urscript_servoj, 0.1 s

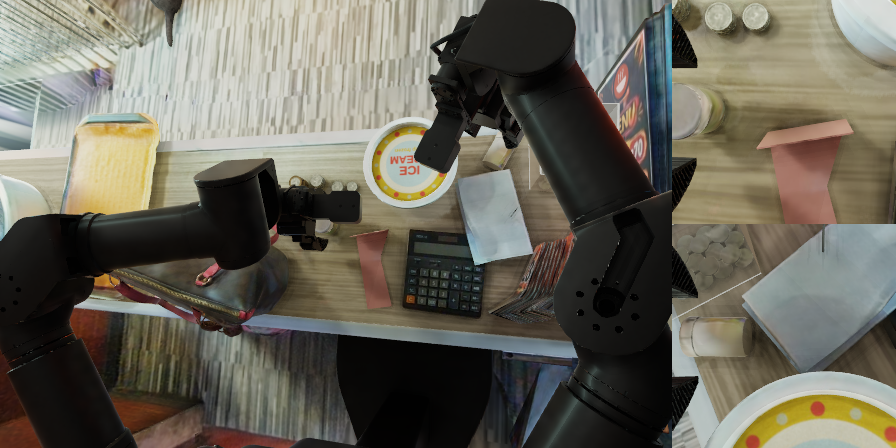R joints -100 -27 107 -49 -4 -41 89, 555 -248 107, -7 -20 -98, 46 86 -21, 56. L joints -111 24 -110 -108 68 70 -31, 409 78 60, -1 0 -100, -100 0 1, 65. Camera 306 -204 844, 12 30 -95, 3 -95 -30
servoj([-1.7423, -0.4729, 1.8700, -0.8596, -0.0668, -0.7102, 1.5569]) # right
rq_move(118) # right
servoj([-1.9304, 0.4206, -1.9282, -1.8846, 1.1835, 1.2245, -0.5361]) # left
rq_move(97) # left

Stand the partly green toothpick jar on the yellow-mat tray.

rq_move(121) # right
servoj([-1.9053, 0.4162, -1.9367, -1.8761, 1.1820, 1.2203, -0.5031]) # left
rq_move(108) # left
